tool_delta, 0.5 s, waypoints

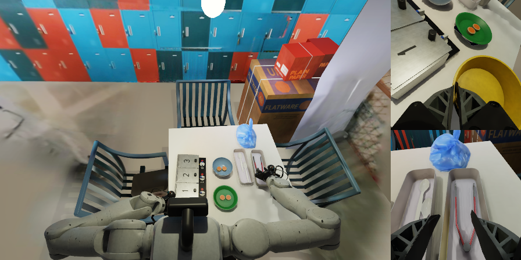R 446 1131 595, -6 62 78, 100 8 1, 50. L -43 1108 351, 65 73 21, 63 -36 -69, 4. Camera 1219, 2 78 62, 100 -2 0

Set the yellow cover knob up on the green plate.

R508412432548527525499 L608519519458515451496
